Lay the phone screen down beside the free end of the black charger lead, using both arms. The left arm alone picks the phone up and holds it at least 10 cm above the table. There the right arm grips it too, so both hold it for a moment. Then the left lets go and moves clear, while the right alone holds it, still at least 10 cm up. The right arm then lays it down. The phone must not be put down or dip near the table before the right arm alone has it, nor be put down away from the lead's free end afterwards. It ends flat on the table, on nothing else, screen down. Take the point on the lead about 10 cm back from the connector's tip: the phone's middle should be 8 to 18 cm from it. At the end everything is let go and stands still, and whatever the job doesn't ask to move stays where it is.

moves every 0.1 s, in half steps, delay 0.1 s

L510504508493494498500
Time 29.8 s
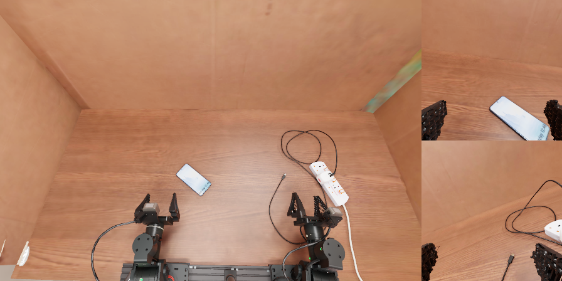C563 R583686294503504600593536496093 L455690296504511599599488497093

L518510516485488495500
L524514529476478492500
L518500538474464489500
L516486545475454487500
L513480550477448486500
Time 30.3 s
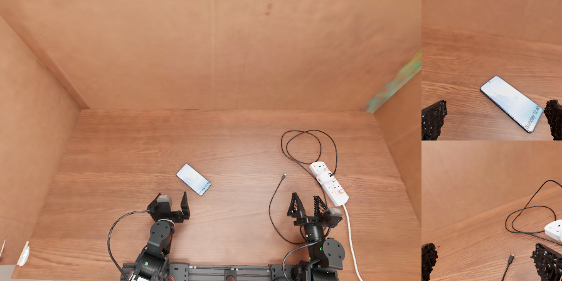C563 R583686294503504600593536496093 L466701300501536593599488504093

L515480552480448483500
L519482553483450481500
L527488551483452478500
L536490554483454478500
L541494554484456477500
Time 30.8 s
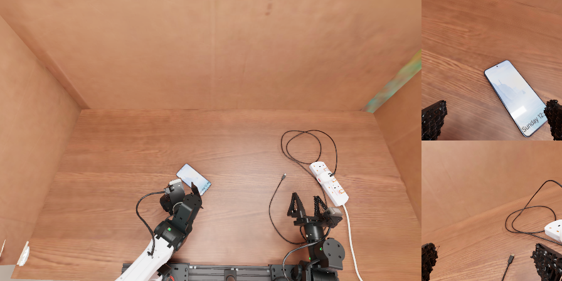C563 R583686294503504600593536496093 L471707307478561576594493533093

L545500556484458477500
L543508550483458475500
L543516547483460475500
L541516539480462475500
L534516531477462475500
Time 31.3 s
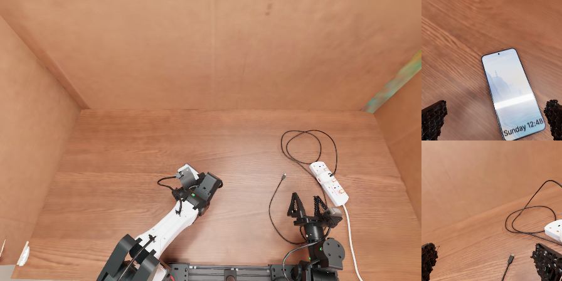C563 R583686294503504600593536496093 L477713313466577553583498556093

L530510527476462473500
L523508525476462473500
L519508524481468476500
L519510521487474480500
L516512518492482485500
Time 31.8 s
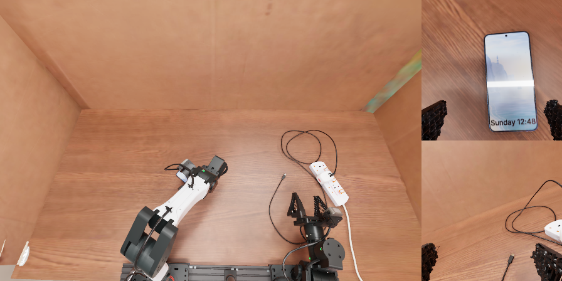C563 R583686294503504600593536496093 L480717315465589529570504572093

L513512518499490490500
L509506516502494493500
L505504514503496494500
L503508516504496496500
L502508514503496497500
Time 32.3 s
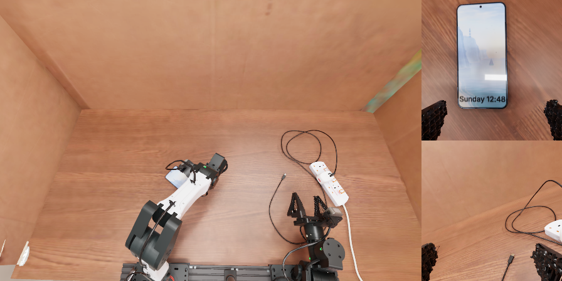C563 R583686294503504600593536496093 L482719315467591527568502574093

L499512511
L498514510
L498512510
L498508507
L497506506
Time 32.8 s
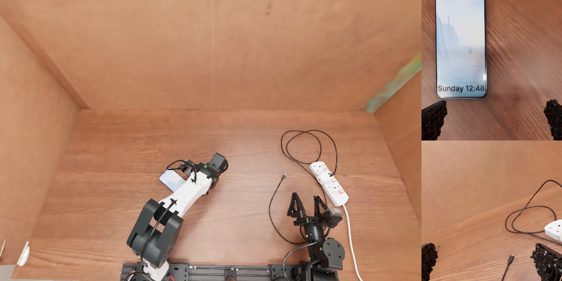C563 R583686294503504600593536496093 L482720316467591527567502574093

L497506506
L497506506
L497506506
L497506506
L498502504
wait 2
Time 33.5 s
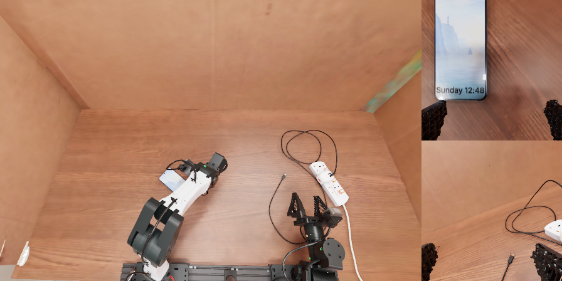C563 R583686294503504600593536496093 L481721316467591526566502575093

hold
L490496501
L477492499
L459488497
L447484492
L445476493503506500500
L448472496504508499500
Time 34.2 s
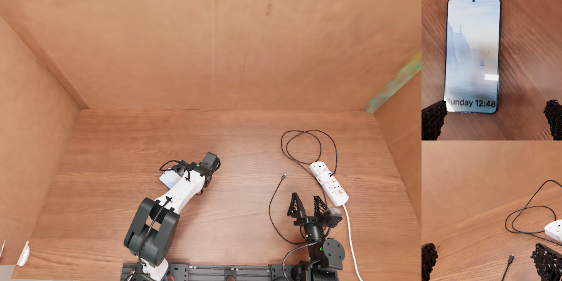C563 R583686294503504600593536496093 L473722316466591524563502578093

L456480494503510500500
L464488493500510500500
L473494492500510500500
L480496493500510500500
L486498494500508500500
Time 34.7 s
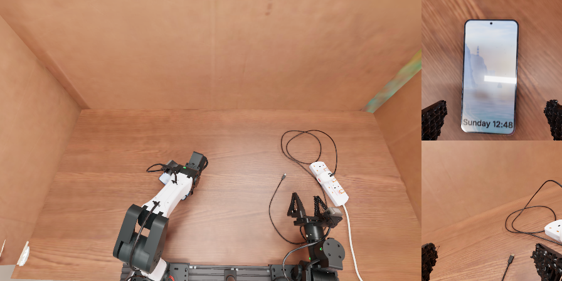C563 R583686294503504600593536496093 L466722316467591525564502577093

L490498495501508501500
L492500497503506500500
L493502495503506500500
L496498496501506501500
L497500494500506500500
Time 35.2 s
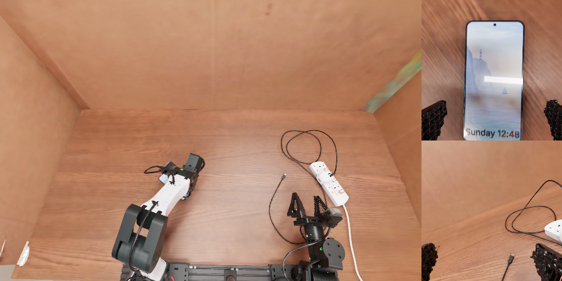C563 R583686294503504600593536496093 L464725315467591526564502577093

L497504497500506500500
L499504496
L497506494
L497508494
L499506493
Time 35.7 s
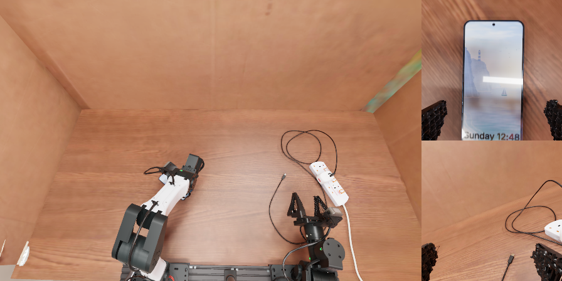C563 R583686294503504600593536496093 L464726316468591527565500576093

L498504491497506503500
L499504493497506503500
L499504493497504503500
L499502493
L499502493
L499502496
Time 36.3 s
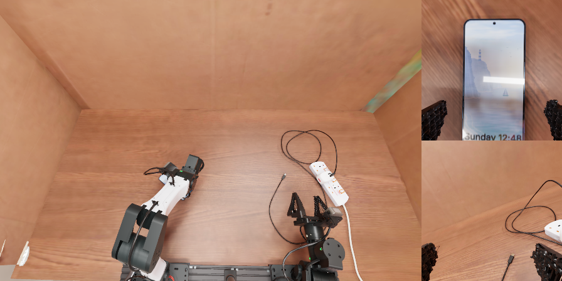C563 R583686294503504600593536496093 L463726315468591527565501576093

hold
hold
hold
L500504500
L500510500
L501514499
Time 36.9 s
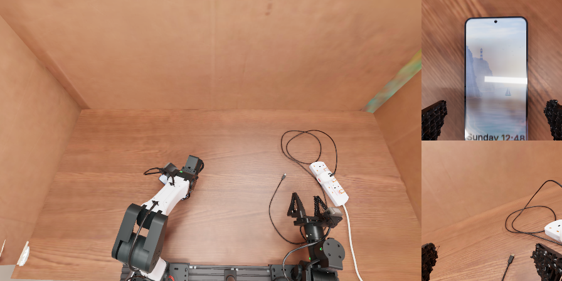C563 R583686294503504600593536496093 L463727315468591527566501575093

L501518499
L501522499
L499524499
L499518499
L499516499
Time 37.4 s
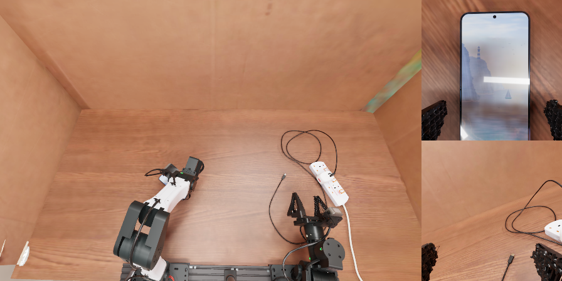C563 R583686294503504600593536496093 L463730315468591527566501575093

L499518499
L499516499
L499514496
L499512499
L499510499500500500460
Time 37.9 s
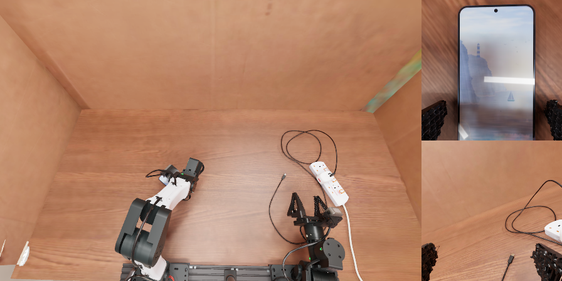C563 R583686294503504600593536496093 L463732315468591527566501575093

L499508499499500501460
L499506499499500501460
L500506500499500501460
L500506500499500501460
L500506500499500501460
